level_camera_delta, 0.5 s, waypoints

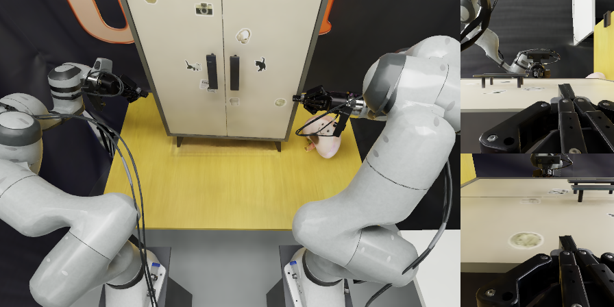R 227 730 693, -98 3 19, -3 -100 1, 0. L -325 735 725, 94 2 -35, -2 100 0, 0. Camera 1139, -1 85 53, 100 1 0

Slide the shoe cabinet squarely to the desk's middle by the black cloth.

R500499500500500500499 L513496506501497501500
